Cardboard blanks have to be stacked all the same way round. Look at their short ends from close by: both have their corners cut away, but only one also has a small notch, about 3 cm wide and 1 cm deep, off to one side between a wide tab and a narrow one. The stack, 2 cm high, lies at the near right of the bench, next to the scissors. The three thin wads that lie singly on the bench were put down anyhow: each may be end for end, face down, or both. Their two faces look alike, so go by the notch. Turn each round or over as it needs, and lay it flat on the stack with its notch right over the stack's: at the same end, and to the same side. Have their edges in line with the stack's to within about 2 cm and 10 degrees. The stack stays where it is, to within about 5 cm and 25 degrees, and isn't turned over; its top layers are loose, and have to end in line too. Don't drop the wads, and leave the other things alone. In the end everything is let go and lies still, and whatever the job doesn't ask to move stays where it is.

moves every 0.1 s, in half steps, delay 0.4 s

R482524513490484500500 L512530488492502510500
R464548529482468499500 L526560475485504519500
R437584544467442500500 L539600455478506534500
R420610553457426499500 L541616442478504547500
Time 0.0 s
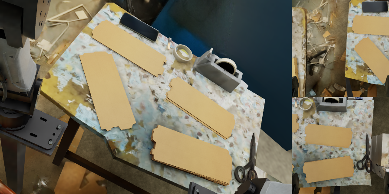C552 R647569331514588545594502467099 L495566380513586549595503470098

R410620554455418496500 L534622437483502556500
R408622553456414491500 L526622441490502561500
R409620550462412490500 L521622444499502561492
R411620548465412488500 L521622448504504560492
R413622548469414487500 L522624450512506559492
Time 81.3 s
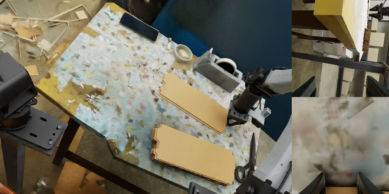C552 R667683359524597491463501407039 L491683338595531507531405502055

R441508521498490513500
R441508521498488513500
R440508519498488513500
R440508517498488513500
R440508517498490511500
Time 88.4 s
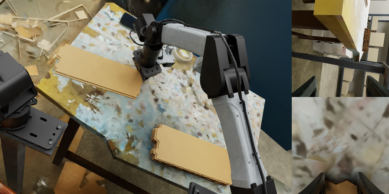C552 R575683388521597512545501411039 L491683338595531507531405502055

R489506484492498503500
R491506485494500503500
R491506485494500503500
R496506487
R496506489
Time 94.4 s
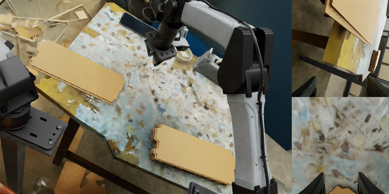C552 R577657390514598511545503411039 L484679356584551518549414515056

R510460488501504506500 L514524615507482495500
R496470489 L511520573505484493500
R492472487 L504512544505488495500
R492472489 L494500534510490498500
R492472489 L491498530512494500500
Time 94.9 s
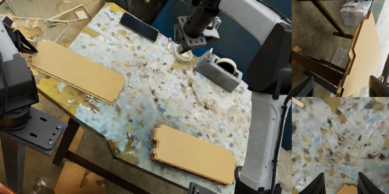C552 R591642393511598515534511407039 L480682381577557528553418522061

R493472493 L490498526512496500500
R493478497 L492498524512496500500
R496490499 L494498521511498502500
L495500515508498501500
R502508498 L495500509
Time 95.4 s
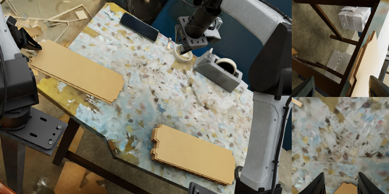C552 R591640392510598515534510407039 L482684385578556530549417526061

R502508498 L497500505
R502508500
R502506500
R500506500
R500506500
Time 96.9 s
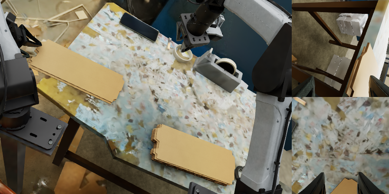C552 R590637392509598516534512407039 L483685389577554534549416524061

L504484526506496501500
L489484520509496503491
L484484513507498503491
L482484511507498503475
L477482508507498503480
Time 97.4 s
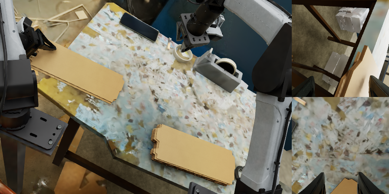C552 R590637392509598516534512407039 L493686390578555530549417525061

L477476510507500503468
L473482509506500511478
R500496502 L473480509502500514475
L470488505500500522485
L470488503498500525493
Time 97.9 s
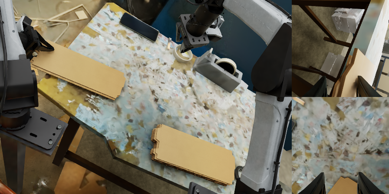C552 R590638391509598515534511407039 L493684390580550532544414524030

L469494499497500529500
L470474501500500524500
L472452503503500520500
L472424505506502511497
L476402504509502505497
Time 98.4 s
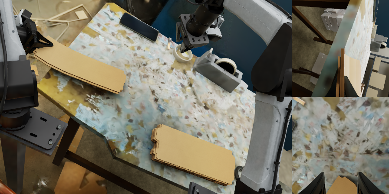C552 R590638392509598515534512407039 L494677392583544533538410523004

L480390501512502498497
L487380498513500492497
L493388493512500490497
L498398490510500486497
L502426489506500489498
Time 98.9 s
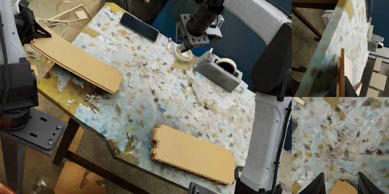C552 R590638392509598515534512407039 L491665392582545534540411522004

L505448491504498489497
L504462497505498491497
L502466500505498493497
L500466502505498493497
L500468502505498493497
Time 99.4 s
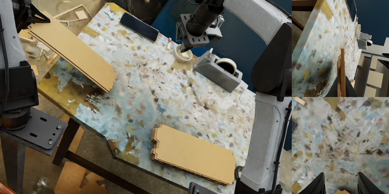C552 R590638392509598515534512407039 L489652392584542535537409518003

L498472502505498495497
L498480502
L500492500
hold
hold
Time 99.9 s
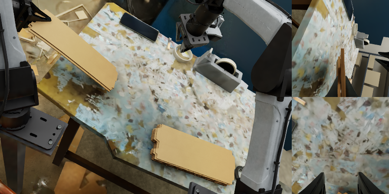C552 R590638392509598516534512407039 L490649392585539536535408518004

hold
hold
hold
L530492495501502494497
L559480490500506488497
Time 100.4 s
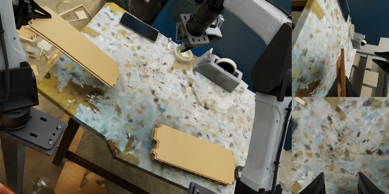C552 R590638392509598516534512407039 L489647392585538537534407517004

L600464479499512480497
L628448478502518475497
L641444469500524480497
L639446468499526484497
L637450470499524494497
L637456472500522502497
L636462474501516508497
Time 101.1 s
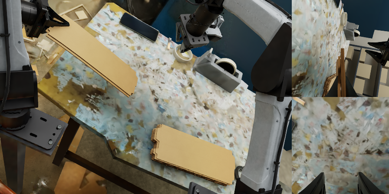C552 R590638392509598515534512407039 L506643385591531529527405517004

L633468483505508515497
L625472486511496516497
L624470489515488514497
L620468489518480509497
L620462491519474503498
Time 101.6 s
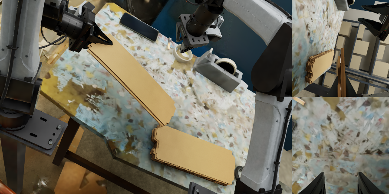C552 R590638392509598515534511407039 L535635370596529505528405516003

L618454492521468494498
L616446492524464488498
L616436492527458479498
L618428492528454473498
L618426490527450469498
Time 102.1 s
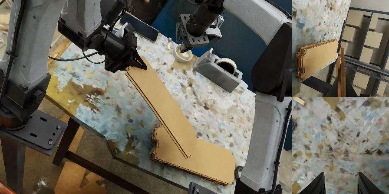C552 R590638392509598515534511407039 L560633355592539497539409512003

L618426490526446465497
L622420489528442461498
L623412485529440456498
L601414486527440457497
L579420488523440457498
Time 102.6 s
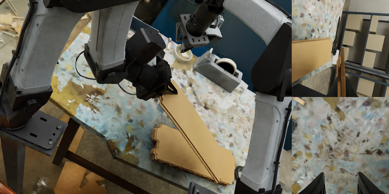C552 R590638392509598515534511407039 L580631339592539506539408506003

L545428514516448463497
L522434535508456466497
L510438545505466469497
L510440543503470469497
L510440535503476469497
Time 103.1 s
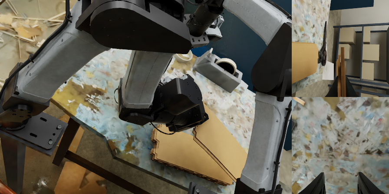C552 R590638392509598515534511407039 L600628324593530524531405496003

L512442532501478471497
L511446527501482473497
L510452521502486475497
L505462515501490482497
L502472510502494486497
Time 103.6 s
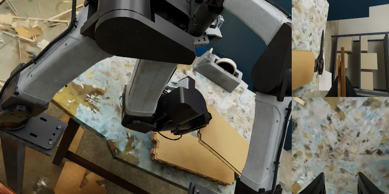C552 R590638392509598515534511407039 L601627326591526533529404496003

L501478504500496490497
L502486500501500494497
L502494498
hold
L501502496
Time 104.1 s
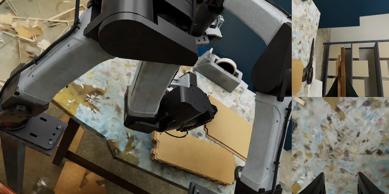C552 R590638392509598515534512407039 L602622329590517540520402497003

L501502496
L501502496
L501502496
hold
L504526497502500514497
L506552497504500524497
L506586497507500539497
L501618496509500553497
L493624497511500549497
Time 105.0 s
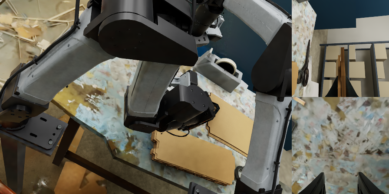C552 R590638392509598515534512407039 L603620329590515541518402497003

L487616498509500539498
L480602500507500527497
L480586501505500517497
L478572502505500507497
L476564504
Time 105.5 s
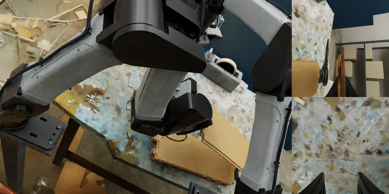C552 R590638392509598515534512407039 L604634330586531541536407495003

L470566505505500505497
L464570504506500509497
L464574502506500513497
L460582503507500519497
L462582505506500523497
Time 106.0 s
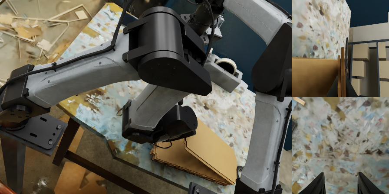C552 R590638392509598515534512407039 L602649329584537541543410494004

L464580504506500525497
L468574506509500527497
L464576504509500529497
L462568505507500529497
L462562505507500529497
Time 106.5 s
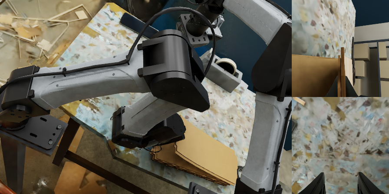C552 R590638392509598515534512407039 L599658329584536541542409493004

L462558505507500529497
L462558505507500529498
L462558505507500529498
L462558505507500529498
L462556505507500527498
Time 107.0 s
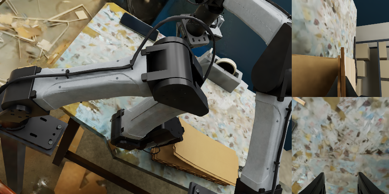C552 R590638392509598515534512407039 L600660329584535541541409493003

L466550504504500526498
L470542505504498522498
L478530504503498518498
L484524503502498514498
L488518502502500510498
L492512501501500506498
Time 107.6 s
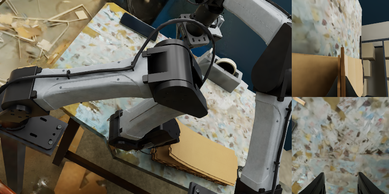C552 R590638392509598515534512407039 L598664330582539541546412491003

L492510501
L494508501
L494508501
L494508501
L496506503
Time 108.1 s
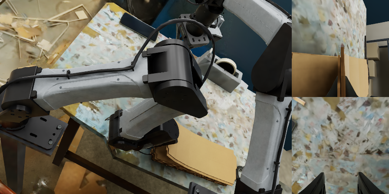C552 R590638392509598515534512407039 L597666330581542541550414490003

L496504503
L498502500
L498502500
hold
L498502500500500502520
L498502500500500502520
L502498500500500500514
L520472499497498484500
L528466499497498480500
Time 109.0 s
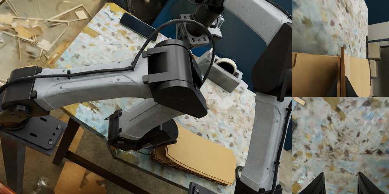C552 R590638392509598515534512407039 L596667330580543542551414490006

L528466499497498482500
L526466497497498482522
L524468498497498482522
L518476497496500487512
L510486496497500492500
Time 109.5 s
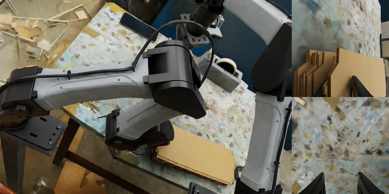C552 R590638392509598515534512407039 L592672330576550542559420488023

L510488496497502494500
L510488496499502494500
L498488498499502496500
L486490500500502500500
L468492504501502504500
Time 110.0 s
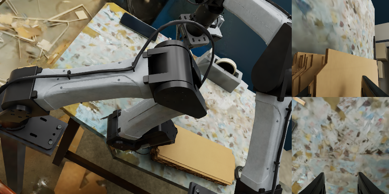C552 R590638392509598515534512407039 L594669331578546543555417490044

L453494508501502508500
L447490511502502510500
L447484513504502510500
L457462512504502511500
L467440510506504511500
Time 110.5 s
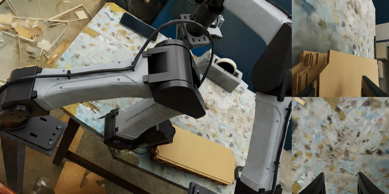C552 R590638392509598515534512407039 L591669330577547542556418490044

L475436506506504511500
L470450505505504515500
L470488501503504520500
L470514501501504520500
L476524500501504518500
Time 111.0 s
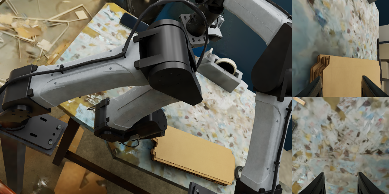C552 R590638392509598515534512407039 L582662333575550543559420490044

L480522500502502514500
L484516501502502512500
L486512500502502510500
L488512500501502508500
L492506501
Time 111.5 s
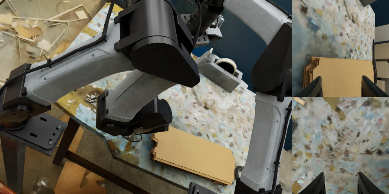C552 R590638392509598515534512407039 L581656333574552543562422489044

hold
hold
hold
hold
hold
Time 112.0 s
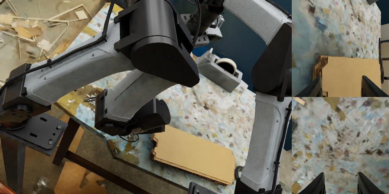C552 R590638392509598515534512407039 L578658333571555543565425488044

hold
hold
hold
hold
hold
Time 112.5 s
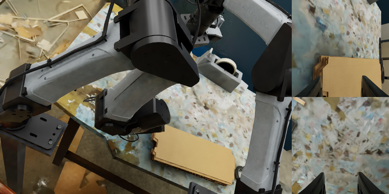C552 R590638392509598515534512407039 L578658333571555543565425488044

hold
hold
hold
hold
